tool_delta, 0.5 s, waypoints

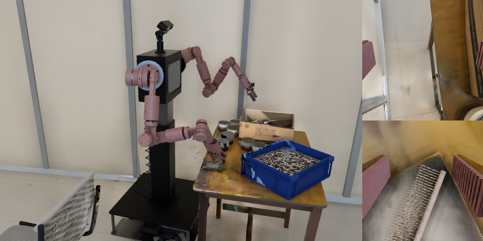R 214 836 1636, 34 83 44, 79 -1 -61, 56. L 535 657 2241, 55 82 -18, -32 0 -95, 81. Base. Camera 856, 0 34 94, 100 0 0

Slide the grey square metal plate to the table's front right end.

R443514462503500495499 L500500500500500500500 B500500500
